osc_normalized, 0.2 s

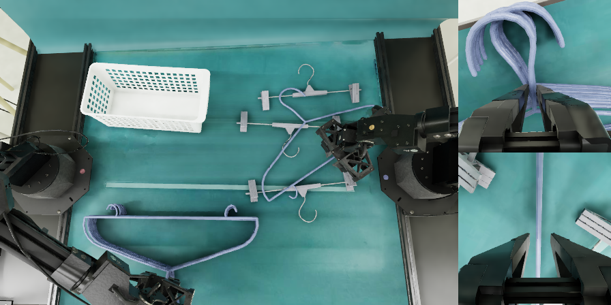R 45 -260 25, 0 -1 -100, -83 -55 0, 16. L -260 160 64, 1 1 -100, 24 97 1, 4. Camera -144 5 799, 26 1 -97, 0 -100 -1

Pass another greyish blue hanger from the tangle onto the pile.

[0.000, 0.000, -0.004, 0.000, 0.000, 0.000, 0.41, 0.000, 0.000, -0.004, 0.000, 0.000, 0.000, 1.00]
